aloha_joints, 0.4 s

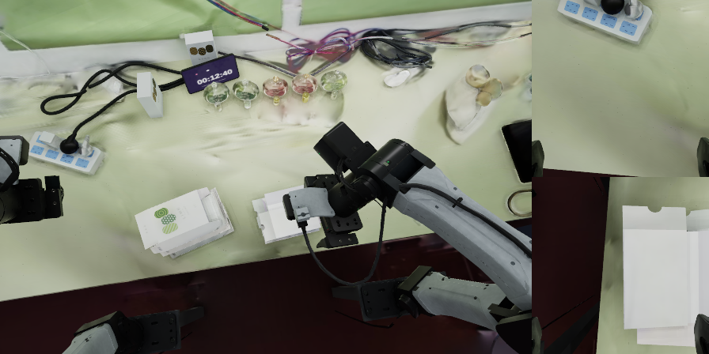R joints 34 81 67 -70 -26 -60, 171 -110 156, -16 41 -90, 99 11 -12, 94. L joints 14 72 81 -72 -5 17, 270 393 251, 41 19 -89, 1 -98 -20, 94. Camera 62 3 809, 31 -4 -95, -14 -99 0
[0.242, 1.261, 1.409, -1.255, -0.084, 0.304, 0.96, 0.585, 1.407, 1.168, -1.226, -0.446, -1.046, 0.95]

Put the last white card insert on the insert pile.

[0.242, 1.261, 1.409, -1.255, -0.084, 0.304, 0.97, 0.578, 1.388, 1.191, -1.233, -0.446, -1.044, 0.96]
